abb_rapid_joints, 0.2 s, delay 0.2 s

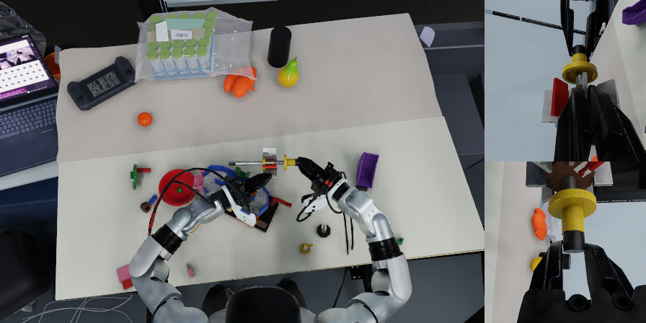R joints -35 -57 15 6 -20 -29 25, 381 -110 183, 71 68 -18, 18 7 98, 16. L joints -50 46 -44 0 19 -21 -5, 344 -25 182, 46 -89 0, -18 -9 -98, 3. Camera 64 33 1021, 36 0 -93, -1 -100 -1
T_ROB_R: MoveAbsJ [-34.9,-57.0,15.3,6.0,-19.8,-29.4,24.9], vmax, fine, tool0;
T_ROB_R: g_MoveTo 15.6;
T_ROB_L: MoveAbsJ [-50.4,46.3,-44.0,0.3,19.4,-21.1,-4.5], vmax, fine, tool0;
T_ROB_L: g_MoveTo 3.3;

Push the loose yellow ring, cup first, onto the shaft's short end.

T_ROB_R: MoveAbsJ [-35.3,-55.3,16.2,3.2,-21.3,-26.0,25.5], vmax, fine, tool0;
T_ROB_R: g_MoveTo 0.0;
T_ROB_L: g_MoveTo 0.0;
